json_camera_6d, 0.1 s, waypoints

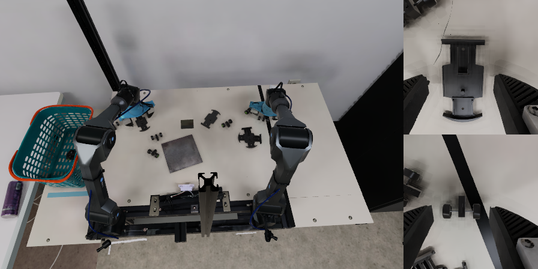R 296 -89 1054, 12 19 97, 94 28 -17, 67. L -292 -71 1074, -10 34 94, 86 -44 25, 73. Camera 1061, -1 -50 -86
{"right": {"position": [0.296, -0.089, 1.054], "rotation": [0.309, -0.940, 0.141, 0.943, 0.284, -0.173], "gripper": 0.067}, "left": {"position": [-0.292, -0.071, 1.074], "rotation": [-0.493, -0.833, 0.250, 0.865, -0.437, 0.248], "gripper": 0.073}}

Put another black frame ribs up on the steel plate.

{"right": {"position": [0.296, -0.090, 1.054], "rotation": [0.312, -0.940, 0.141, 0.942, 0.287, -0.175], "gripper": 0.068}, "left": {"position": [-0.291, -0.063, 1.083], "rotation": [-0.488, -0.834, 0.258, 0.867, -0.429, 0.254], "gripper": 0.074}}
